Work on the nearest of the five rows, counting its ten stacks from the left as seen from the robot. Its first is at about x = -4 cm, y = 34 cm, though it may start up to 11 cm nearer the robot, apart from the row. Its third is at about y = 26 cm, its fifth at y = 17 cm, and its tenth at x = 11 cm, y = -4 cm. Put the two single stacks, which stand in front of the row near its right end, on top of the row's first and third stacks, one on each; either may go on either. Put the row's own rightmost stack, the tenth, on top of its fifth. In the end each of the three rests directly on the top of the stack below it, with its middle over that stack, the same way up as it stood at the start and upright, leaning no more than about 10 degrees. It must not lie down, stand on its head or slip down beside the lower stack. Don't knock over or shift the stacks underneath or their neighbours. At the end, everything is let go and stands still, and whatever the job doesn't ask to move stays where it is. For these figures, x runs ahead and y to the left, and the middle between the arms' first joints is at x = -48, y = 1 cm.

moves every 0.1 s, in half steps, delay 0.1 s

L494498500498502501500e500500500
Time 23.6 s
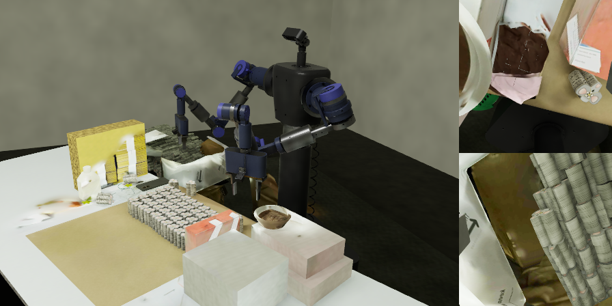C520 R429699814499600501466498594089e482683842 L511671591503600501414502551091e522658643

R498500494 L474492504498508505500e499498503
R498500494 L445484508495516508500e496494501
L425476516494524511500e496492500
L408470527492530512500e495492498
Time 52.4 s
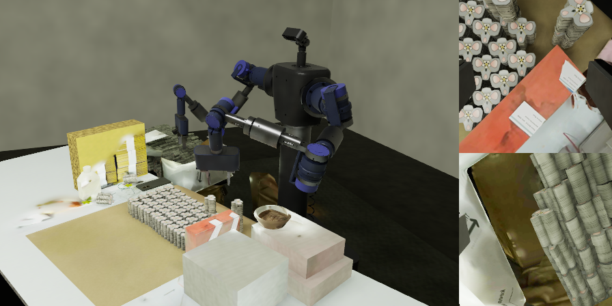C520 R429699814499600501466499594089e481683841 L486664607504590543600499492065e562613544

R473498425494472507500e480490482
R466496389491460510500e470486473
R466494361487452511500e464480469
R472492333485444512500e456474463
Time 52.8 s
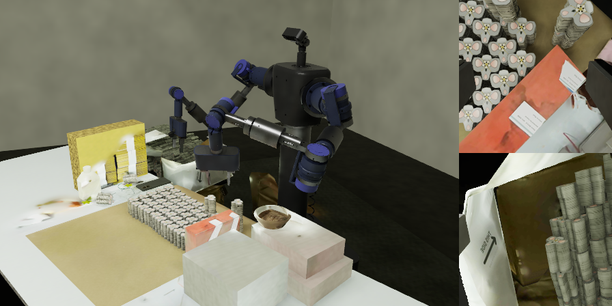C520 R423699796494600495445501584089e477680837 L486664607504590543600499492065e562613544

R482492314485440512500e450468459
R495494309485438512500e447462458
R508496315485440510500e446458461
R517498322486444508500e444452460
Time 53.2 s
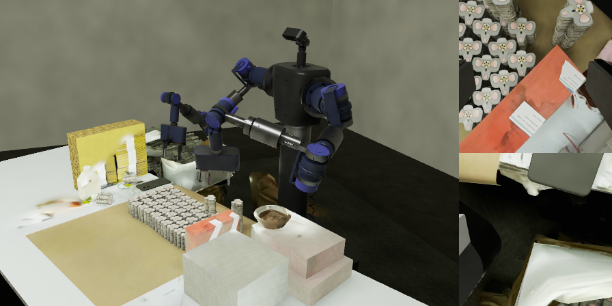C520 R420698757491598480414503551089e466674829 L486664607504590543600499492065e562613544

R522502339488450507500e444448461
R523506358490458506500e446444465
R516510380491464504500e450442470
R506510405493472503500e456444474
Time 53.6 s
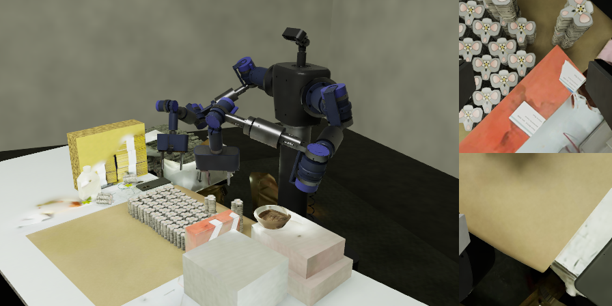C520 R425700724497595469402502518089e455663822 L486664607504590543600499492065e562613544

R497510424494480502500e459446477
R488508440494484502500e465450481
R483504455495490504500e472458487
R485502472497494503500e481468490
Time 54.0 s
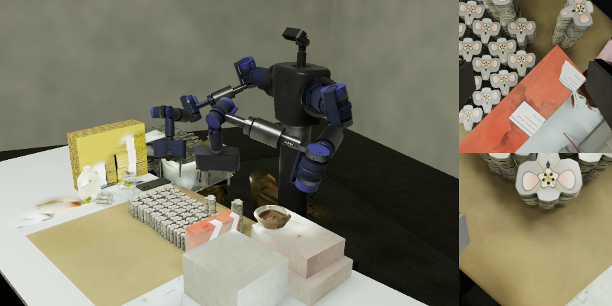C520 R424702709500593464400501503089e447653818 L486664607504590543600499492065e562613544

R490502485e489482494
R495500493e497492497
hold
hold
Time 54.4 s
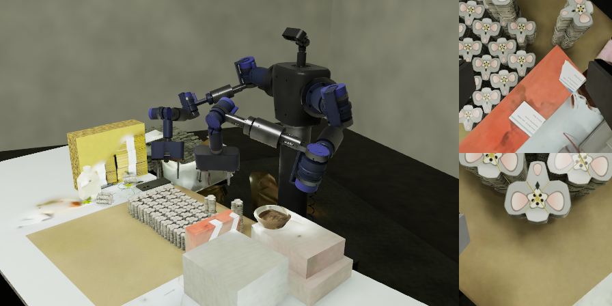C520 R422703706500593463400500501089e445649816 L486664607504590543600499492065e562613544

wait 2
R498506490500500500494
R497516482500500500494
R500518477500500500489e523520470
R499514481500500500489e527524470
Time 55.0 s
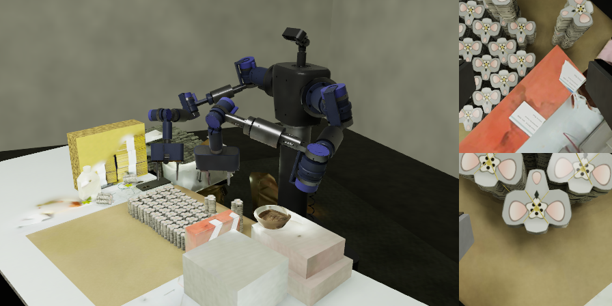C520 R421705703500593463400500501082e446650814 L486664607504590543600499492065e562613544

R503522490500500500489
R501528497500500500490
R500530500500500500494
R500528500e524526491
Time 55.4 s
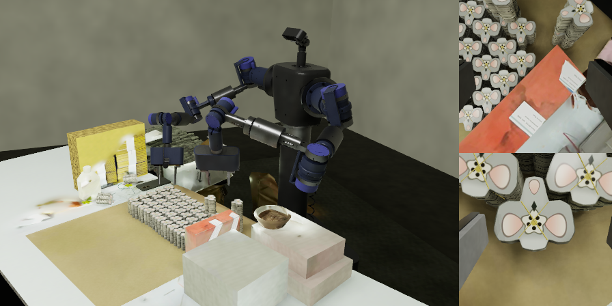C520 R421709701500593463400500501067e450654811 L486664607504590543600499492065e562613544

R502528499e528530489
R504530499
R502526499
R500516500
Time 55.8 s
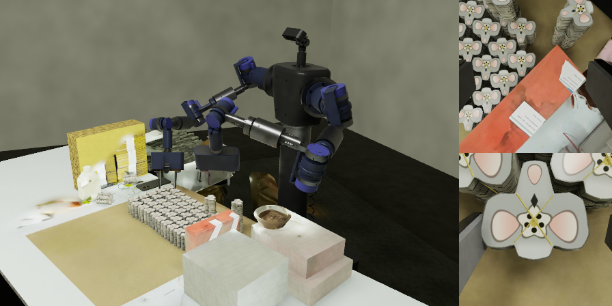C520 R421715701500593463400500501066e454658810 L486664607504590543600499492065e562613544

R501514502
R501508502500500500494e514514492
R500502500500500500494e513510491
R501500497499500498489
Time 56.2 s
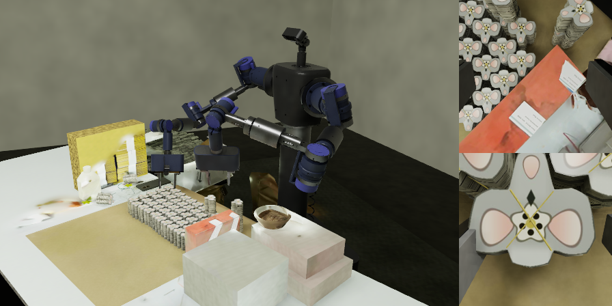C520 R421717701499593463400499501062e455660809 L486664607504590543600499492065e562613544

R500502500500500500489
R500502500500500500489
R500500500500500500489
R500500500500500500489
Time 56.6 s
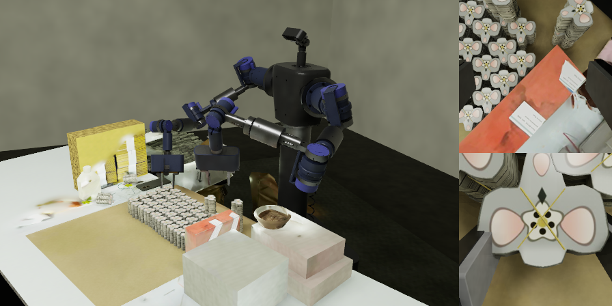C520 R421718701500593463400500501045e456660809 L486664607504590543600499492065e562613544

R500500500500500500489
R500500500500500500489
R500500500500500500494
R500500500500500500494
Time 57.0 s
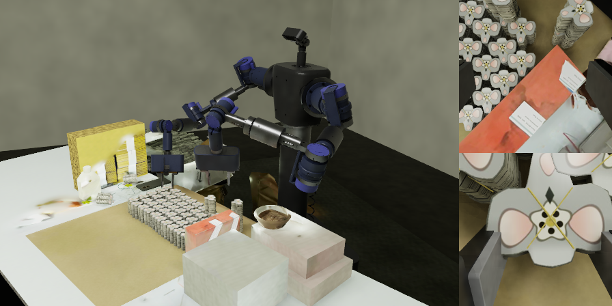C520 R421718701500593463400500501040e456660809 L486664607504590543600499492065e562613544

R500492500500500500494
R500486500500500500504
R500480500
R498474501
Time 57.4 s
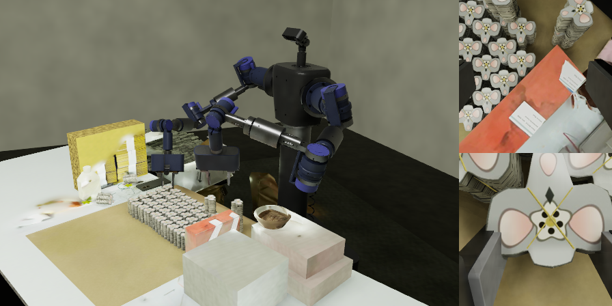C520 R422716701500593463400500500040e456660809 L486664607504590543600499492065e562613544

R498472501e506502489
R500470500e509504486
R501470497
R502472499
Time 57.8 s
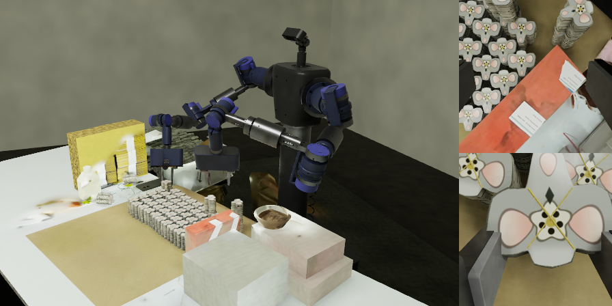C520 R421710701500593463400500501040e456659807 L486664607504590543600499492065e562613544

R500482500
R499480498
R500474500e507500484
R500470500e509500484
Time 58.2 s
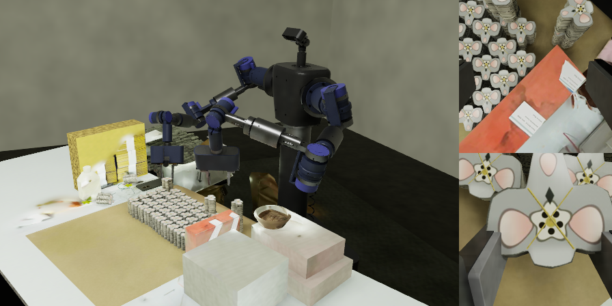C520 R421705701500593463400500501040e455658806 L486664607504590543600499492065e562613544

R502472499
R500472500
R500472500
R499480498e507500484
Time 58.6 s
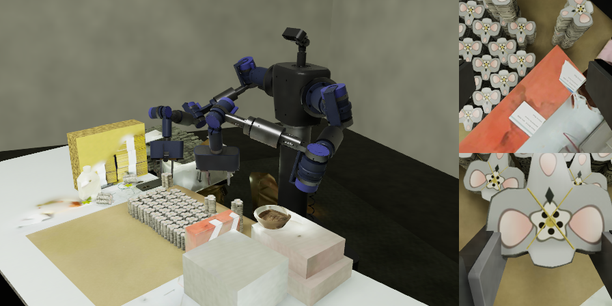C520 R421700702500593463400500500040e456657804 L486664607504590543600499492065e562613544

R499492498e510504488
hold
hold
hold
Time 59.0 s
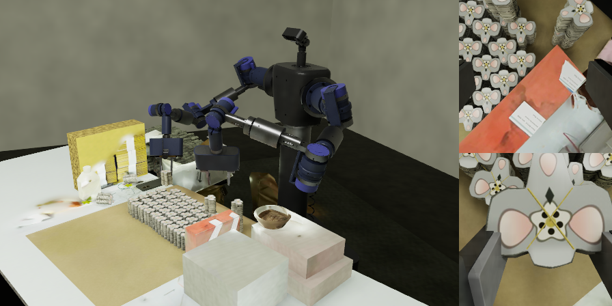C520 R421697701500593463400500501040e457657802 L486664607504590543600499492065e562613544

R513500484502502499500e504496488
R548500441501506497500e512490459
R589494393499510498500e525482426
R617490369500514500500e536474409
R625488373501512502500e539468408
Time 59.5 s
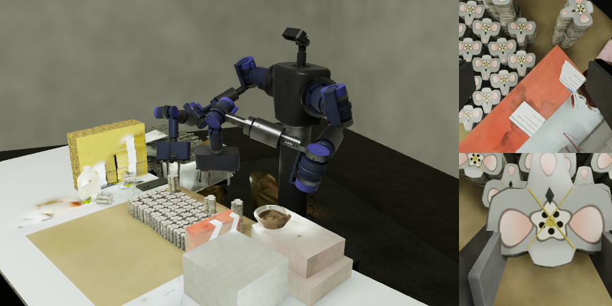C520 R434697686499593464400502508040e460655792 L486664607504590543600499492065e562613544

R610488396499508503500e539472423
R568492437499506503500e525482454
R529494474e510492481
R506498493
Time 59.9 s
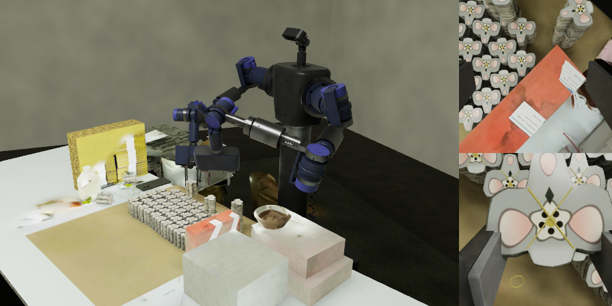C520 R454695667496593464401500513040e467650778 L486664607504590543600499492065e562613544

hold
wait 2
R507500491
R512502480
R514502475
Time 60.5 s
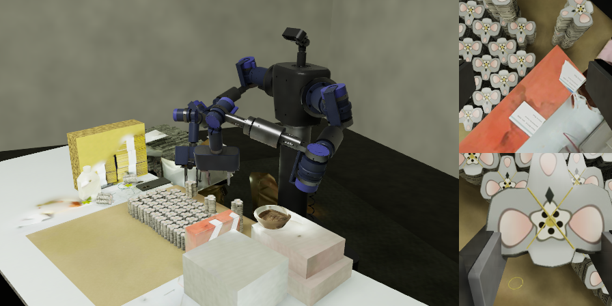C520 R453696667495593464401500514040e467649777 L486664607504590543600499492065e562613544

R516502475e535504474
R514504475e537506473
R519504476
R512502482
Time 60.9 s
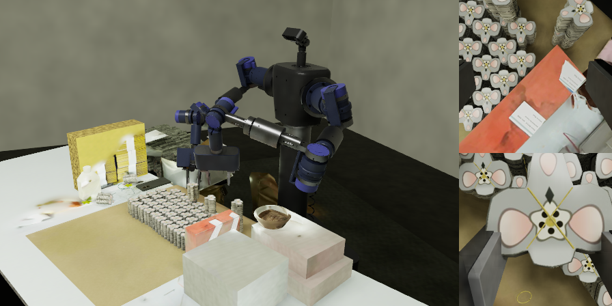C520 R456696662495593464401500514040e472649772 L486664607504590543600499492065e562613544

R511506483
R511512483
R506514489e526510490
R503516497e524516495
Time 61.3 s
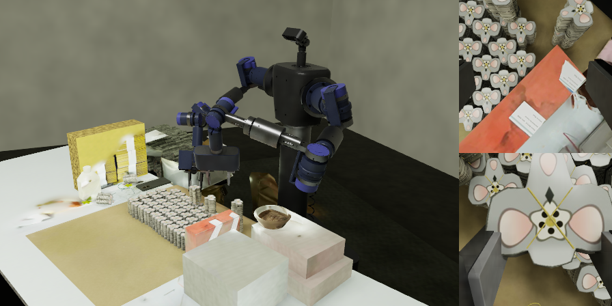C520 R458698658495593464401500514040e475648769 L486664607504590543600499492065e562613544

R504516500
R500512500
R500506500
hold
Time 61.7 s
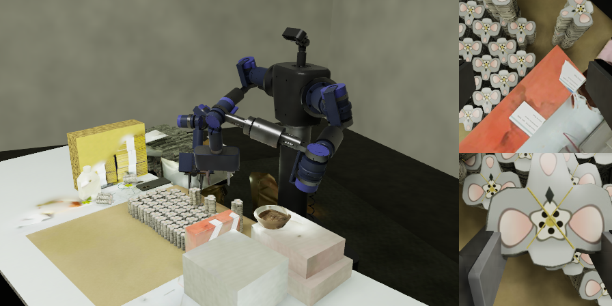C520 R458700658495593464401500514040e478650769 L486664607504590543600499492065e562613544

R500502500500500500526
R500500500500500500526
R500500500500500500512
hold
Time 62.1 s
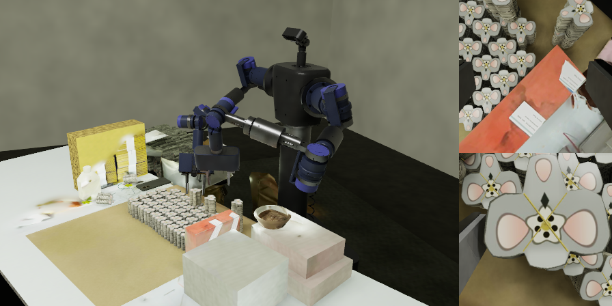C520 R458701658495593464401500514066e478650769 L486664607504590543600499492065e562613544

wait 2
R500488500
R500476500
R500472500
R500470500e509496490
R499480498e512500491
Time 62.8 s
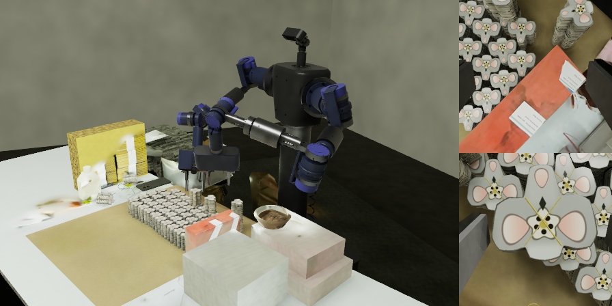C520 R458696658494593464401499514066e477649768 L486664607504590543600499492065e562613544

R499480498
R500474500
R500472500
R500472500
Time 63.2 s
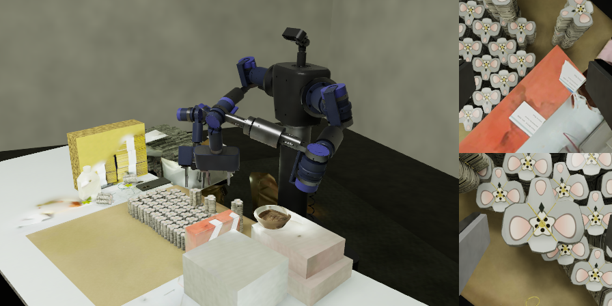C520 R458692658494593464401500514066e478647767 L486664607504590543600499492065e562613544

R500478500
R499490498e509500495
Re511504496
hold
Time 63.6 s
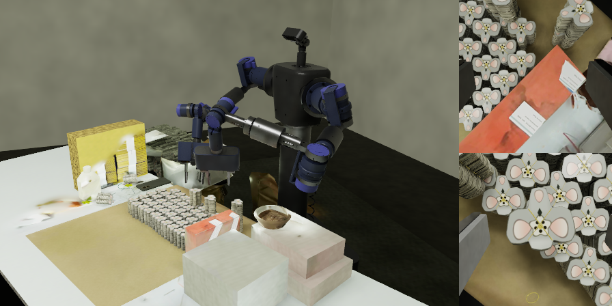C520 R458687657494593464401500514066e478646766 L486664607504590543600499492065e562613544

hold
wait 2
R501490508e498504505
R503464529e490508512
R504438554e483512522
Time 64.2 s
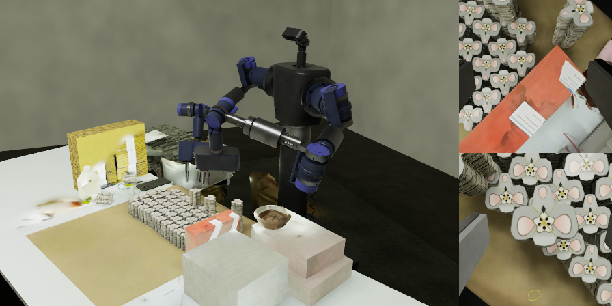C520 R460685658495593464401500513066e478646766 L486664607504590543600499492065e562613544

R501430570e478514528
R499438571e480514525
R498460550e486510518
R500484522e495504508
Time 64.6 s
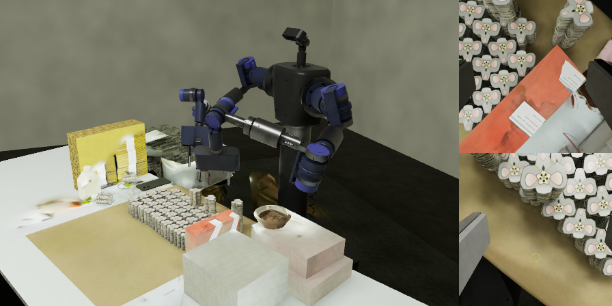C520 R461672671495593464401500513066e475649770 L486664607504590543600499492065e562613544

R500498504
hold
hold
hold
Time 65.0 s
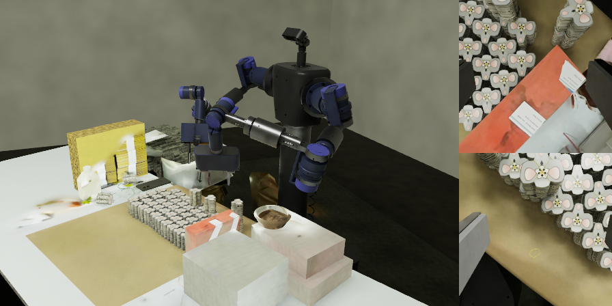C520 R461671673495593463401500513066e475649771 L486664607504590543600499492065e562613544

hold
hold
hold
hold
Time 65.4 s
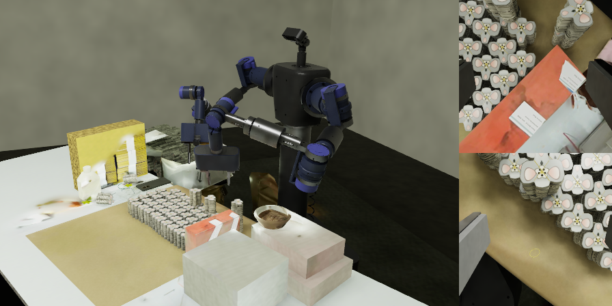C520 R461671673495593463401500513066e475649771 L486664607504590543600499492065e562613544

hold
hold
hold
hold
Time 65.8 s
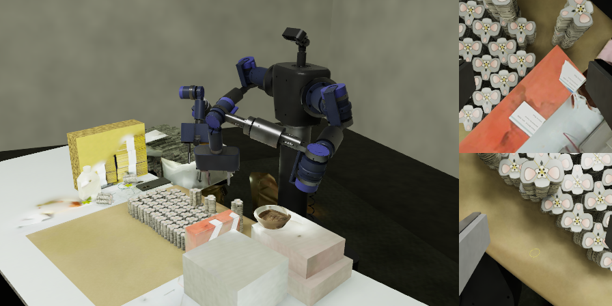C520 R461671673495593463401500513066e475649771 L486664607504590543600499492065e562613544

hold
hold
hold
hold
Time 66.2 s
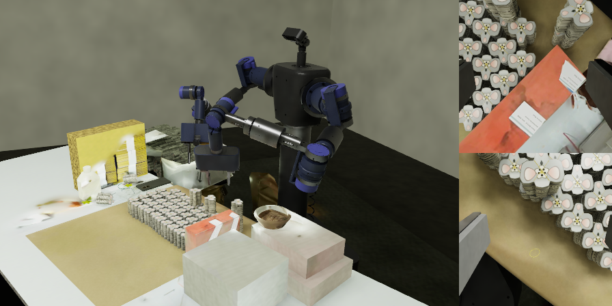C520 R461671673495593463401500513066e475649771 L486664607504590543600499492065e562613544

done
